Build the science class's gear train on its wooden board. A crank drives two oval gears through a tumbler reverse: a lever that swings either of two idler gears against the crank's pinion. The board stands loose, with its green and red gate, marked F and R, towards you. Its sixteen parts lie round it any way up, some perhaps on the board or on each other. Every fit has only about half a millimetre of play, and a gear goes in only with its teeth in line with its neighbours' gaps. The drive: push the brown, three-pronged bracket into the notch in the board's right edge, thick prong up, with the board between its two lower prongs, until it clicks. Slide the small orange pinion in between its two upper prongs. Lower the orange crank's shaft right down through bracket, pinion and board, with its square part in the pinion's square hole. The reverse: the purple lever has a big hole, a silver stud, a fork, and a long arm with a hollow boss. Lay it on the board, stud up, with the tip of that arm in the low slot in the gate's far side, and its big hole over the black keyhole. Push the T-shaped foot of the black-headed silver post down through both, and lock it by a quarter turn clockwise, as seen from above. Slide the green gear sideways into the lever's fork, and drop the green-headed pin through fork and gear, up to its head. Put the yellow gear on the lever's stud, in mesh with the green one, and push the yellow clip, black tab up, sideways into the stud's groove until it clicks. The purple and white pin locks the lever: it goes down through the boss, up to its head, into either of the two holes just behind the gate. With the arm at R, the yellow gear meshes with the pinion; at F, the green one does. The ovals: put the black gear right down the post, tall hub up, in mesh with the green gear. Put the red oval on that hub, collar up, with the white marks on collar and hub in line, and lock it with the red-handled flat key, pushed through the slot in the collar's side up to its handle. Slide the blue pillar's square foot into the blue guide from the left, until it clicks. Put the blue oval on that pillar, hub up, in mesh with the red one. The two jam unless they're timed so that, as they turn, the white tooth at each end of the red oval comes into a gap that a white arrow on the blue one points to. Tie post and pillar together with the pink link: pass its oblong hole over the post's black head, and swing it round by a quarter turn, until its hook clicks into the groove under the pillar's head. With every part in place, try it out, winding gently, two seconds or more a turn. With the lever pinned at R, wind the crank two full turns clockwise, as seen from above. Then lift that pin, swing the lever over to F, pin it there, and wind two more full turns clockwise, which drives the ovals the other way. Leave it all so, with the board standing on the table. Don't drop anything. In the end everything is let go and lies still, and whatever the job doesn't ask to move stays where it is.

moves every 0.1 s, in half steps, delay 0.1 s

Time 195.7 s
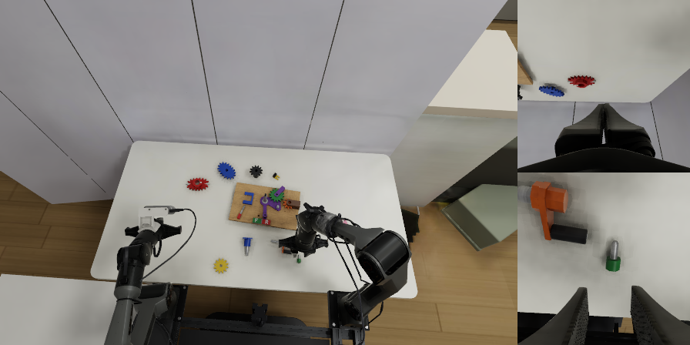C561 R536760312498598478600503502031 L420730333496574567400498496000

R507516493499500494500
R507512495
R507510495499498496500
R505510497499496496500
R505510497499496496500
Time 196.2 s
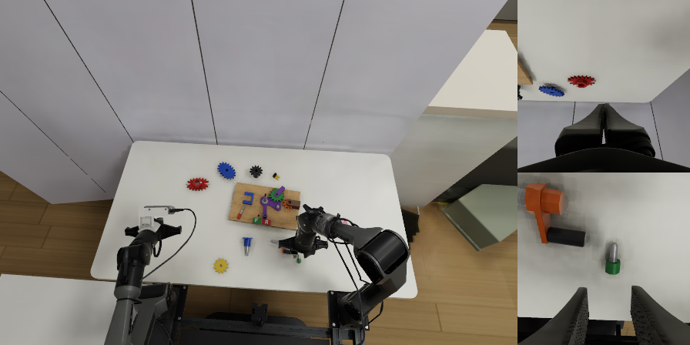C561 R537761311498598478600502501031 L420730333496574567400498496000

R505508497
R504506499
R502502498
hold
hold
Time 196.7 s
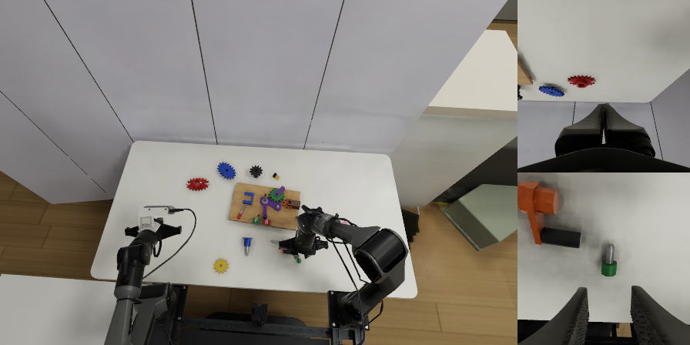C561 R537762311500598478600501503031 L420730333496574567400498496000

hold
R503520496498510500500
R503534492498516500500
R504538490498518500500
R499534496500514502500
R496528497500510502500
R498524500500508502500
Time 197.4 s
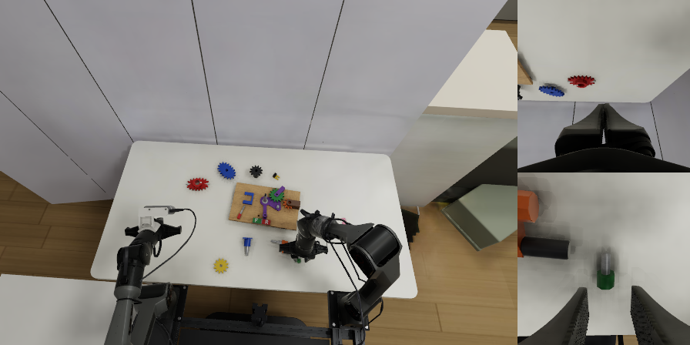C561 R538768309500597477600499497031 L420730333496574567400498496000

R498520500
R498514500
R498514500
R498514500
R498514500
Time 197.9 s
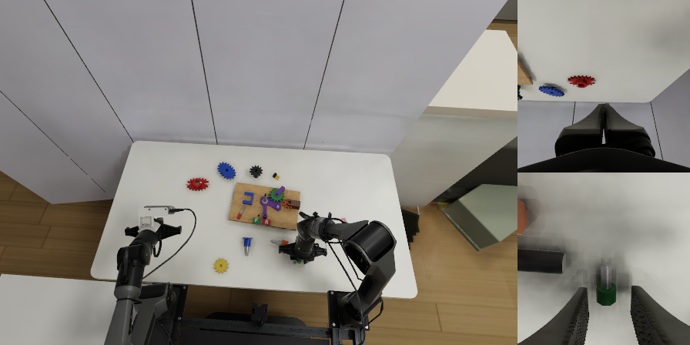C561 R538772309500597478600499495031 L420730333496574567400498496000

R498510502
R500508502
R500506502
R500506500
R500506500
R500506500
R500504500500502500470
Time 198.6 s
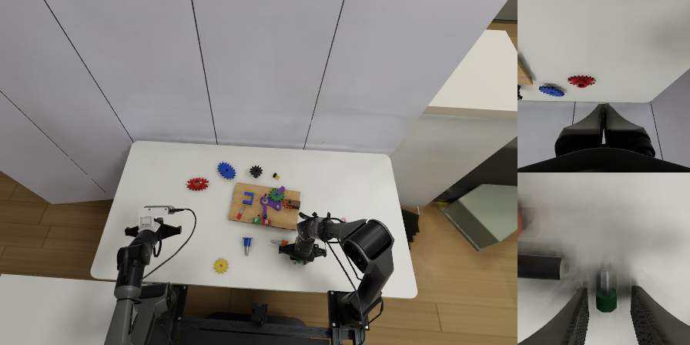C561 R538773309500597478600499495031 L420730333496574567400498496000

R500506500500502500470
R500500500500500500500
R500500500500500500504
hold
hold
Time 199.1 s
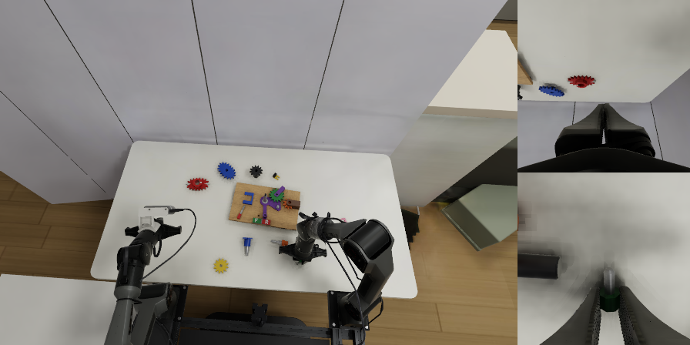C561 R538773308500597477600499495014 L420730333496574567400498496000

hold
hold
R500500502500500500515
R500498502500500500515
R500498502500500500507
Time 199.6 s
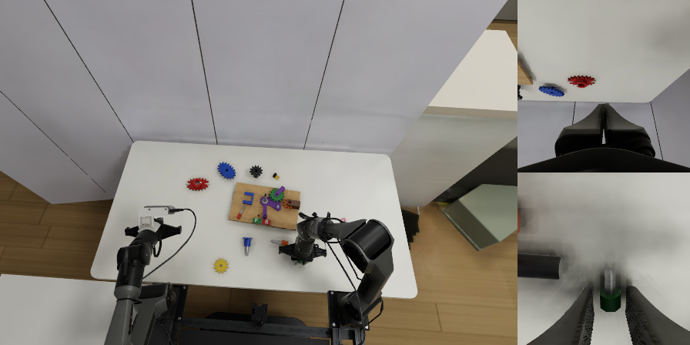C561 R538773309500597477600499495026 L420730333496574567400498496000

hold
hold
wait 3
R500498502500500500482
R500498500500500500482
R500498502500502500491
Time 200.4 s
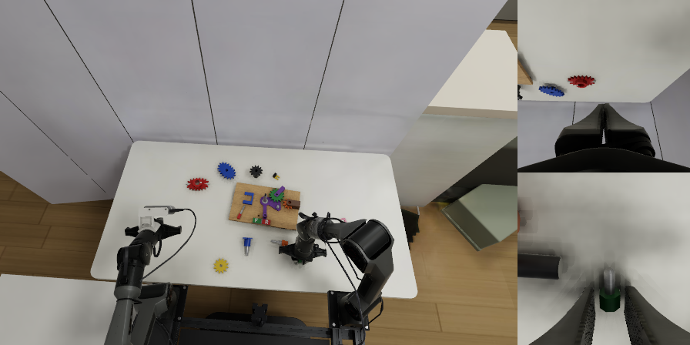C561 R538773309500597477600499495018 L420730333496574567400498496000

hold
hold
hold
R498498500500500500493
R500498500500500500493
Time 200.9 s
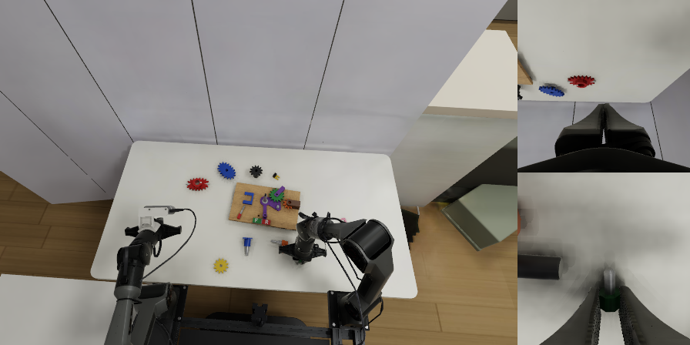C561 R538773309500597477600499495013 L420730333496574567400498496000

R500500500500500500494
R500500500500500500495
R500500500500500500495
hold
hold
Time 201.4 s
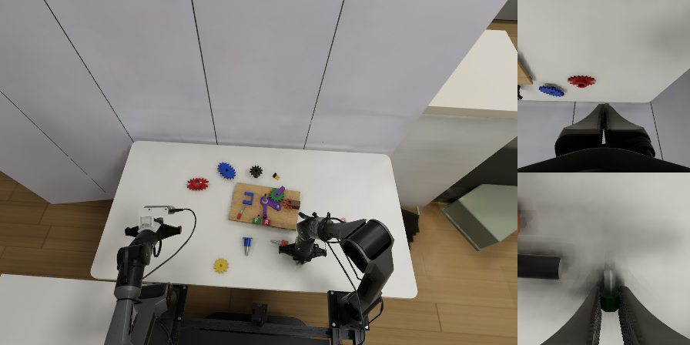C561 R538773309500597477600499494013 L420730333496574567400498496000

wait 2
R500476500
R500450502
R507452519500516500490
R514464535500532500490
R520484548500542500490
R519492554500546502490
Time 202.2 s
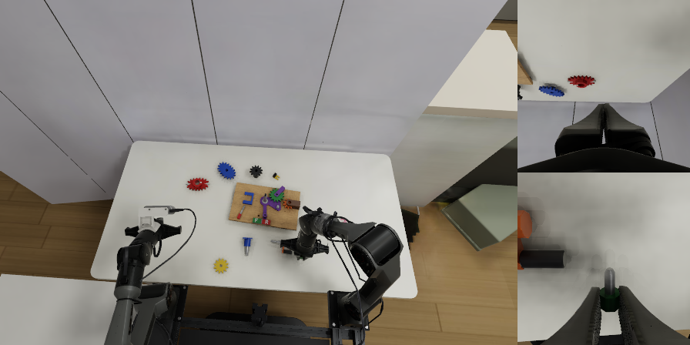C561 R539767312498597477599498485013 L420730333496574567400498496000

R518496558502548502490
R518500558500550502490
R519504554498548502490
R518504550498544502490
R514504539498534502490
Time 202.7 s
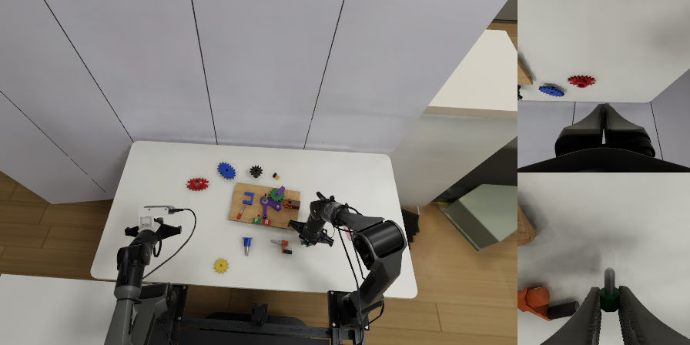C561 R543766325491598480589499454013 L420730333496574567400498496000

R510512526498526502490
R506520515498518502490
R502524511498514502490
R502522514500512502490
R500518514502510502490
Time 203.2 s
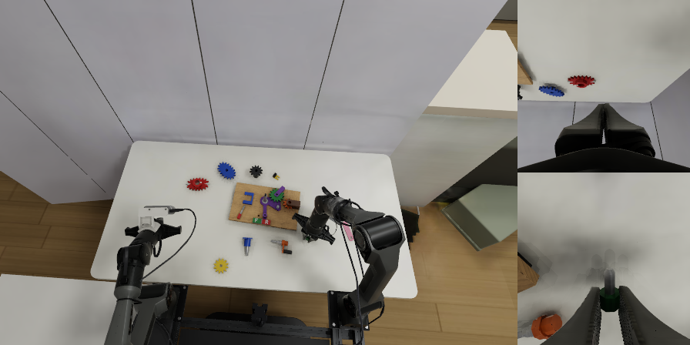C561 R545768329488597480581498442013 L420730333496574567400498496000

R498518512504506503490
R496520511504504503490
R496522510
R499516506
R499510504
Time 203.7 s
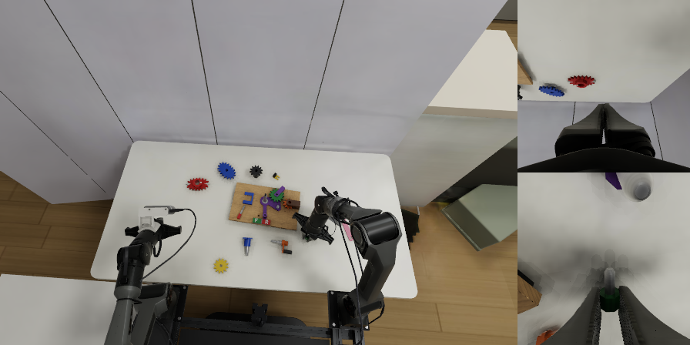C561 R545771330487597480580499439013 L420730333496574567400498496000

R499506504
R500506502
R500506502
R500506502502502500517
R500506500502502500517
R500504498500502500512
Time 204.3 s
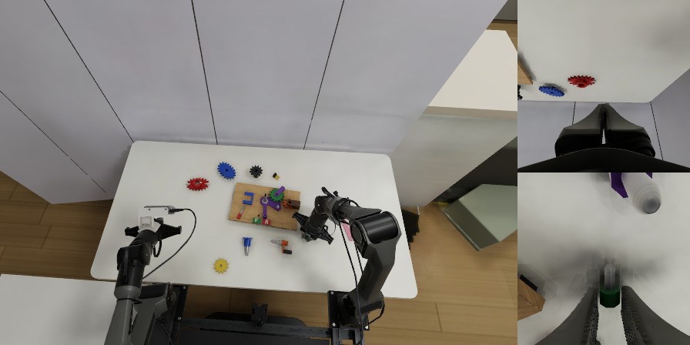C561 R545772331486597482579500439022 L420730333496574567400498496000

R501504496
hold
hold
hold
hold
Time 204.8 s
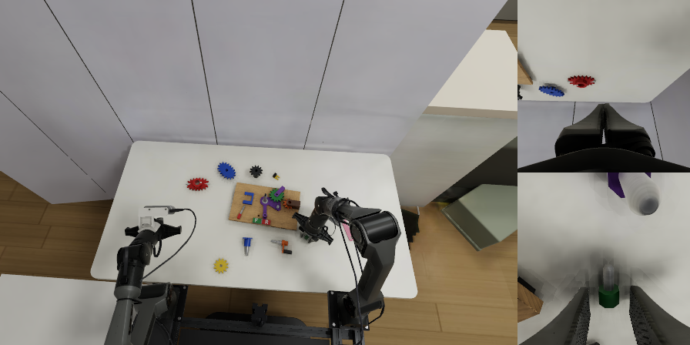C561 R545772331486597482579500438029 L420730333496574567400498496000

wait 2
R501478504
R503454507
R503444505504486501500
R503440507508472499500
R503458505511458498500
R501472504513452498500
R498480502513446498500
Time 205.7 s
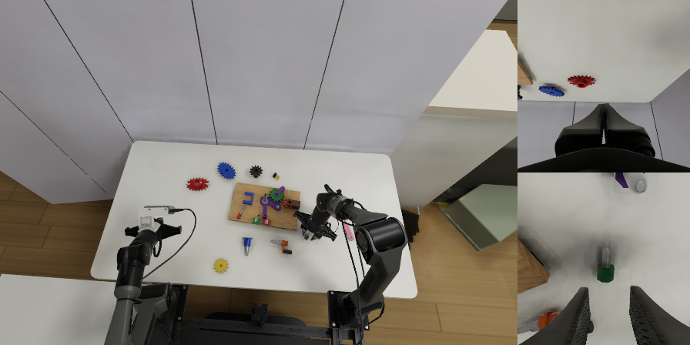C561 R546765331488598482585501448029 L420730333496574567400498496000

R496482501513446498500
R498484502511444498500
R498486502511446498500
R498486500511444498500
R498486500511444498500
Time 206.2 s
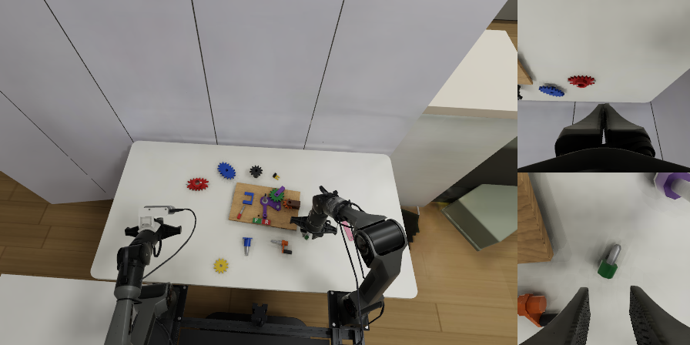C561 R546764331494599485598503480029 L420730333496574567400498496000

R498486500511444498500
R498488500511446498500
R498488500511446498500
R498488502511446498500
R498486502511444496500
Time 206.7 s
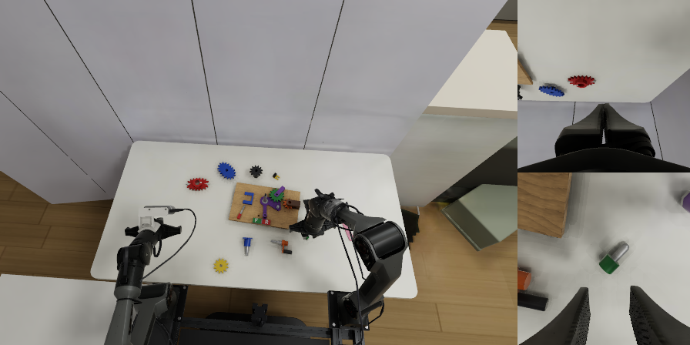C561 R546764330499599488599503516029 L420730333496574567400498496000

R495486503511444496500
R495488503511444496500
R495488505511446498500
R495488505509446497500
R495486505509446497500
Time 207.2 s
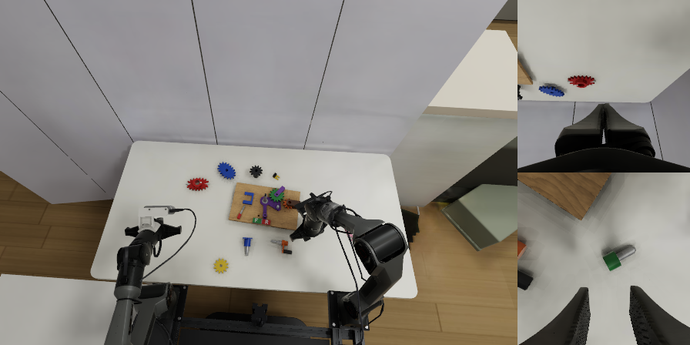C561 R547763329505600492587500549029 L420730333496574567400498496000

R495486503509444495500
R495488503509444495500
R495488505509444495500
R495488505509444495500
R495486505509446495500
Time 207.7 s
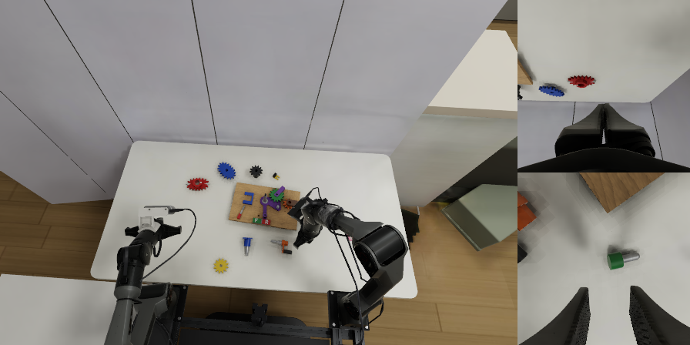C561 R547762329509600497564497577029 L420730333496574567400498496000

R495486505509446495500
R493488505507446495500
R493488505507444495500
R493486505507444495500
R495486505507444493500
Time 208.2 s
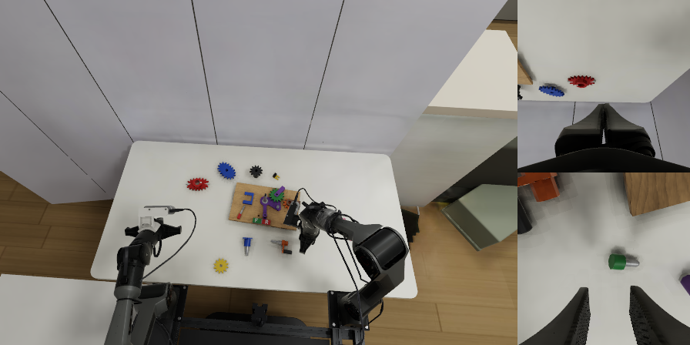C561 R547762328512599502534494594029 L420730333496574567400498496000

R493486505507446493500
R493488505507446493500
R493488505507446493500
R493488505505446493500
R493486505505446493500
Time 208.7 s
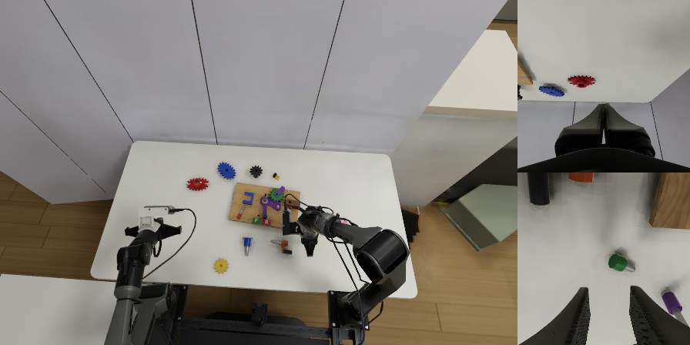C561 R547761328515599508499492600029 L420730333496574567400498496000

R493486505505446493500
R493486505505444493500
R493486505506444491500
R493486505506446491500
R491486505504446490500
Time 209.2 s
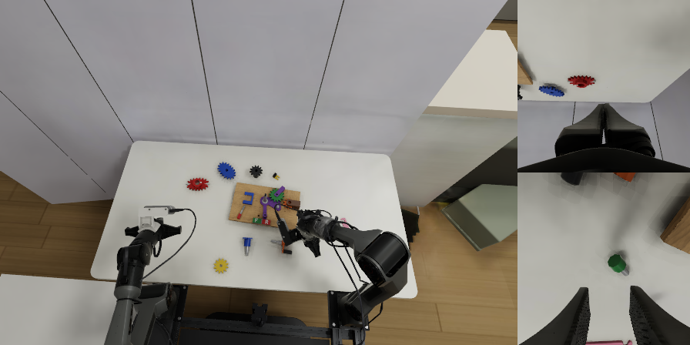C561 R547760328517598513464494593029 L420730333496574567400498496000

R491488505504446490500
R491488503504446490500
R493488503504446490500
R495490503504446489500
R495496505503460492500
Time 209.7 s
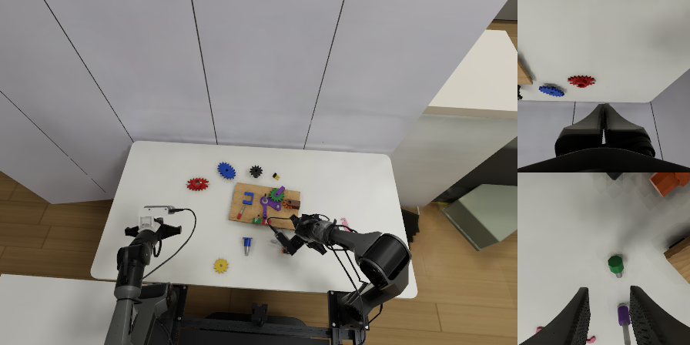C561 R546760328518597519434498575029 L420730333496574567400498496000

R495502507505474495500
R492506509504482499500
R495510507504486499500
R495512505502488498500
R497508504502492498500
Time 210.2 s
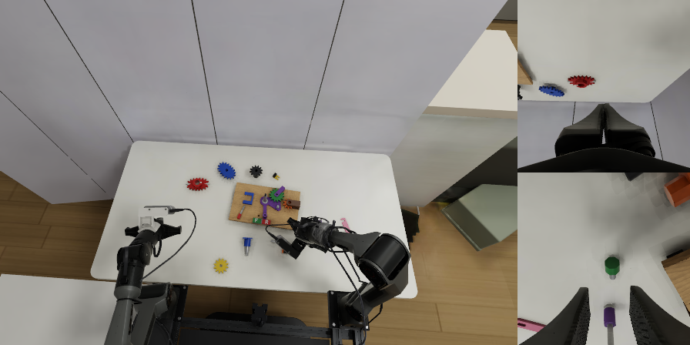C561 R546761329517596522424499564029 L420730333496574567400498496000

R497502504502494498500
R497498504
R497498504
R495498503
R495498503
R498498502
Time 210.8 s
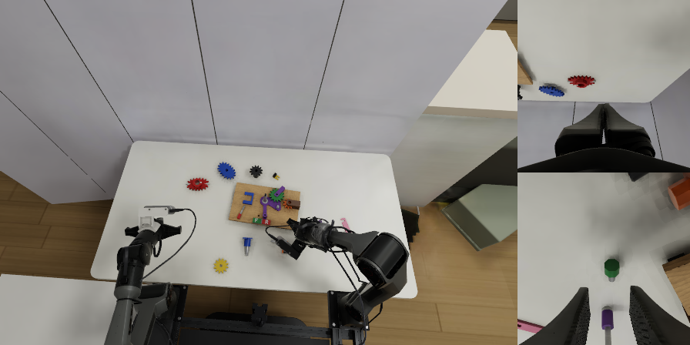C561 R546762329518596523422499563029 L420730333496574567400498496000

hold
hold
hold
R498518502
R497534504
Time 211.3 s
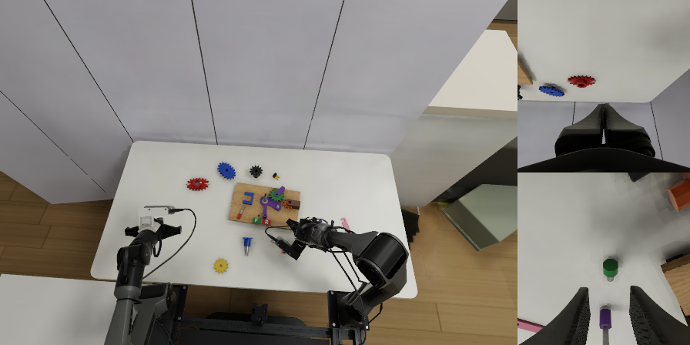C561 R546762330518596524421499562029 L420730333496574567400498496000

R498540502
R500538500498498502500
R504532501
R504528503
R508524503
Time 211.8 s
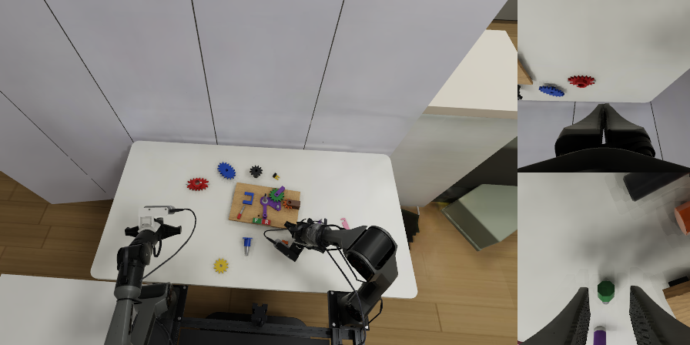C561 R545769330517596524420499560029 L420730333496574567400498496000

R508516501
R508516499
R508518499
R508518501
R508514499
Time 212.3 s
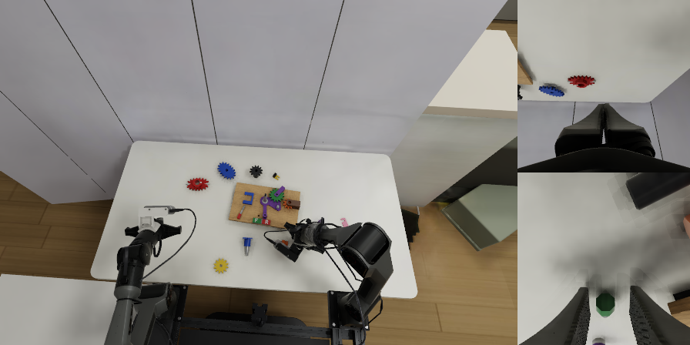C561 R545772331516596524420499559029 L420730333496574567400498496000

R507510497
R507506497
R507506495
R507506495
R507506495
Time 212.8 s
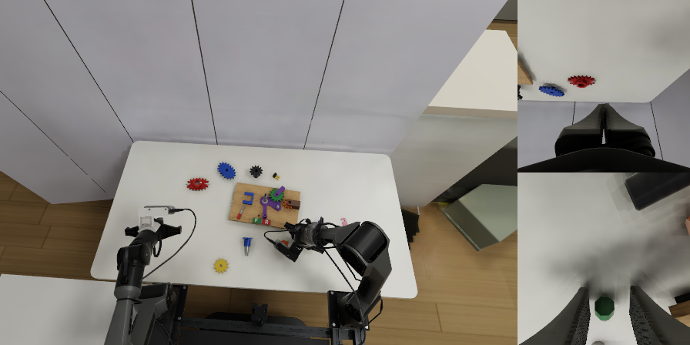C561 R545773331516596524420499560029 L420730333496574567400498496000

R507506495498502500471
R507506495498502500471
R511506494496504497486
R514506492497504495500
R514506492497504495500
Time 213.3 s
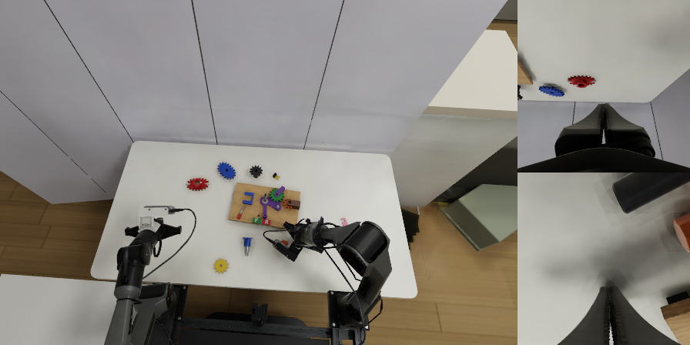C561 R544773331514596525419496559000 L420730333496574567400498496000

R514506492497504495500
R514506492497504495500
R514506492497504495500
R514506492497502495500
R514506492497502495500
R514506492497502495500
R514506492497502495500
R514506492497502495500
R513506494497502495500
R507502497498502498529
R502500498500502500529
R496500501500500502519
R491500503
R491500505
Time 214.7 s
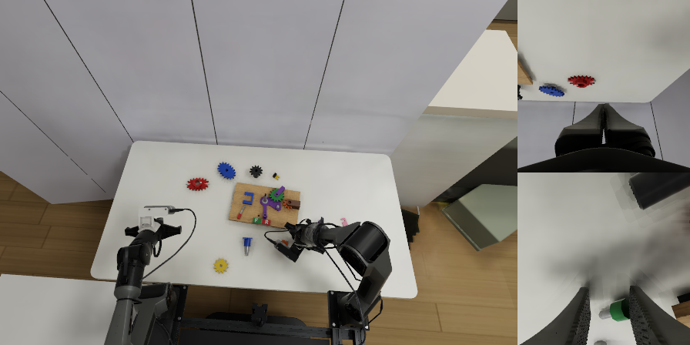C561 R545773331517596524420499560028 L420730333496574567400498496000

R491500505
R491500505
R491500505
R491500505
R491500505
R491500505
R491500505
R491500505
R487478502
R486458500
R486444502501512504500
R487436506504524503500
R486446510504536503500
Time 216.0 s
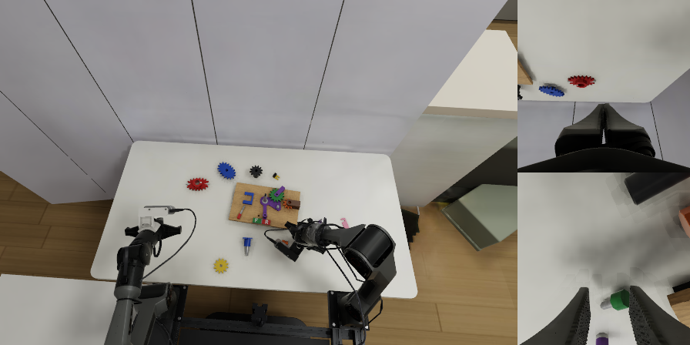C561 R545769330517596523422499562028 L420730333496574567400498496000

R488458510504544503500
R488468512502548502500
R488470512502548502500
R488476510502548502500
R492478509500550502500
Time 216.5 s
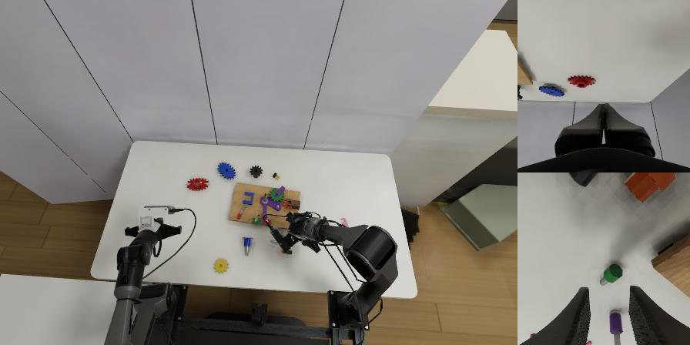C561 R544763331523596518443498582028 L420730333496574567400498496000

R492478509500550502500
R492478509500550502500
R494480509498550502500
R497480508498552502500
R497490506498538502500
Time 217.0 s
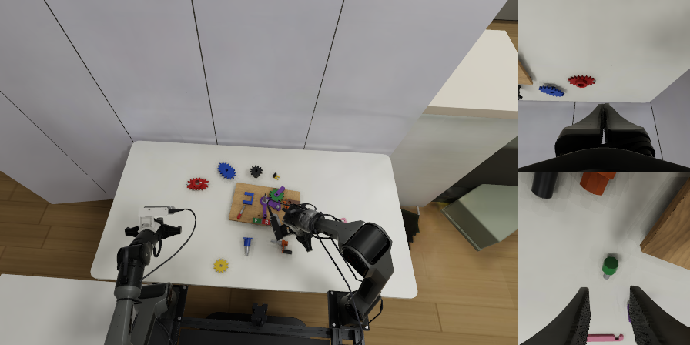C561 R543761332527596509473499596028 L420730333496574567400498496000

R497498506500524502500
R495506505500514502500
R495508507502512502500
R492502509502510502500
R490496510503506505500
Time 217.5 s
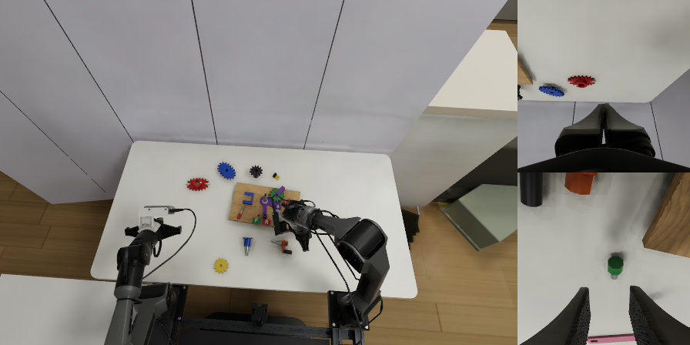C561 R544762332530595503487501599028 L420730333496574567400498496000

R488494510503504505500
R488492510503502505500
R488492510503502505500
R488492510503502505500
R490492508
R493494505
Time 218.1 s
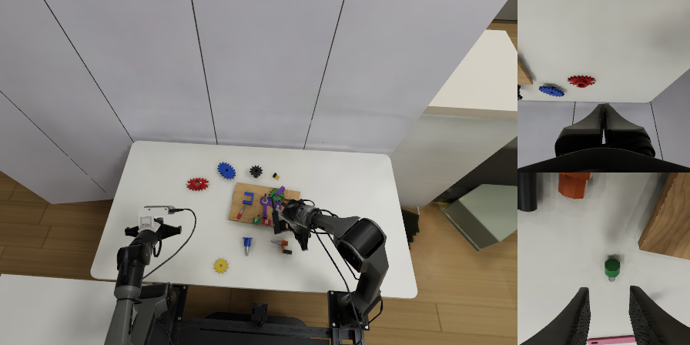C561 R543762333529596504488500599028 L420730333496574567400498496000

R498496502
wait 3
R504516501
R508532503
R510540502
R510542500
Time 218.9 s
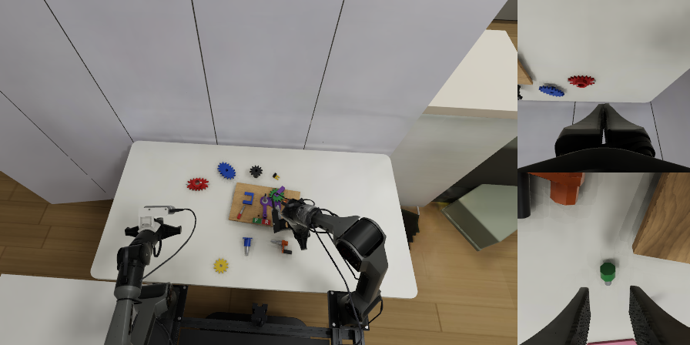C561 R543764334528596504490499599028 L420730333496574567400498496000

R511538498
R511532496
R511530496
R511524496
R511524498
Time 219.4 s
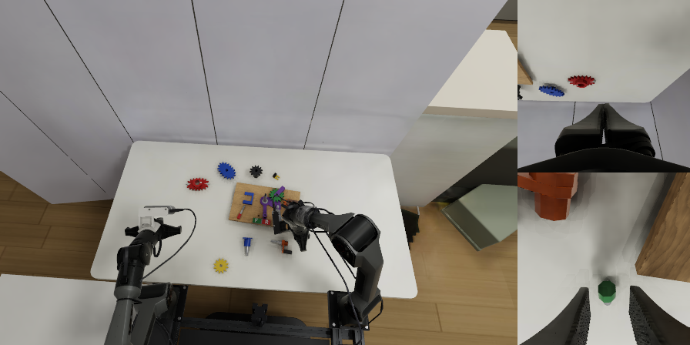C561 R543769334527596504490498600028 L420730333496574567400498496000

R509524497
R509524495
R509520495
R509514495
R507510495
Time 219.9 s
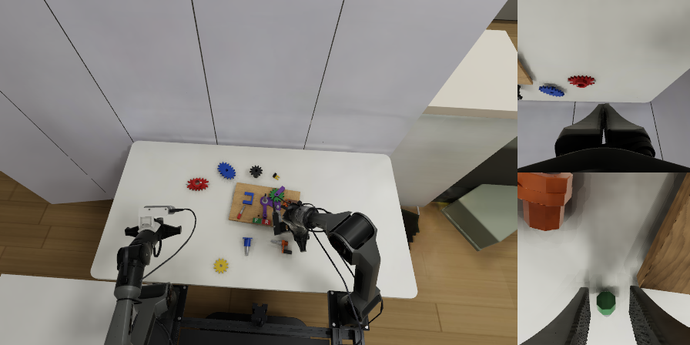C561 R543772334527596504490498600028 L420730333496574567400498496000

R507510493
R507510493
R507510493
R507508495498496498472
R504504499498498498472
R502502498498498500486
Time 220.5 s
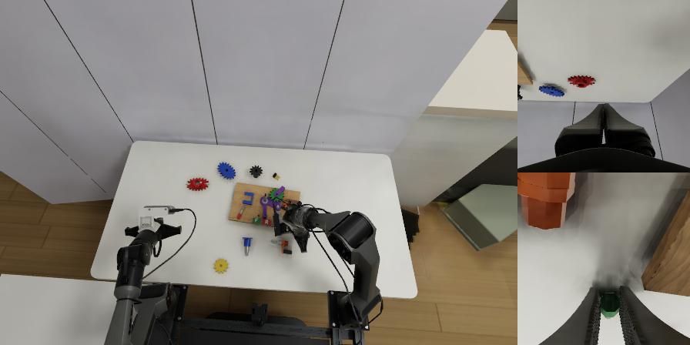C561 R544773334528596504489499599013 L420730333496574567400498496000

R501502496498498500488
R500502498500500500488
R500502498500500500488
hold
R503502496
R503502496
hold
R503502496
R503502496
R503502496
R503502496
R502476498
R500450500502502500490
R494434511512506512490
R486426522523514522490
R479438529529518529490
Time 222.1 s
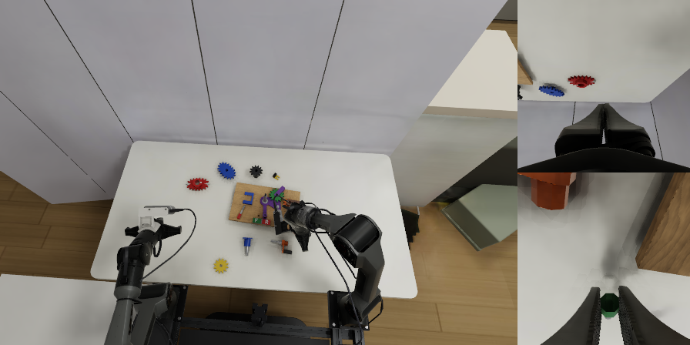C561 R544768334526596507490496599013 L420730333496574567400498496000

R474450534533522534490
R471458540534524538490
R470458544534524538490
R469456548534524540490
R469456548532524540490
